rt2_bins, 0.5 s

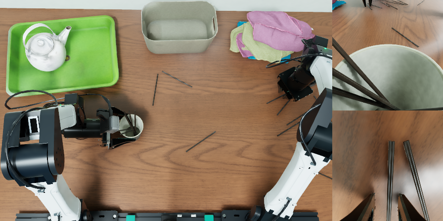R 416 -400 13, 0 0 -100, -89 -46 -1, 20. L 274 118 63, 6 -97 -23, -100 -6 0, 66. Camera 44 39 904, 33 -3 -94, -1 -100 3

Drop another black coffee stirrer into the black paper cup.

0 129 128 128 129 128 128 255 128 128 128 128 128 128 72
